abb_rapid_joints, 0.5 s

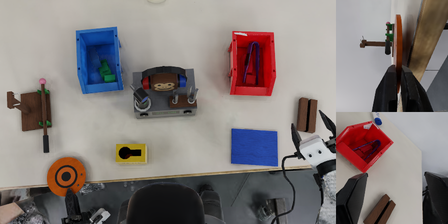R joints 23 -53 -47 -17 27 4 38, 259 -329 182, 95 17 -26, 30 -74 60, 62. L joints 41 44 -26 -13 38 24 66, 113 261 16, 96 26 -4, -3 -3 -100, 5. Camera 89 -1 922, 26 0 -97, -2 -100 0
T_ROB_R: MoveAbsJ [22.8,-53.0,-47.4,-17.1,27.0,4.2,37.8], vmax, fine, tool0;
T_ROB_R: g_MoveTo 62.4;
T_ROB_L: MoveAbsJ [40.7,43.8,-26.1,-13.1,37.9,24.5,66.3], vmax, fine, tool0;
T_ROB_L: g_MoveTo 5.0;

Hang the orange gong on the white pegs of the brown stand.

T_ROB_R: g_MoveTo 62.8;
T_ROB_L: MoveAbsJ [47.8,47.3,-22.8,-25.0,38.6,28.7,65.2], vmax, fine, tool0;
T_ROB_L: g_MoveTo 0.0;
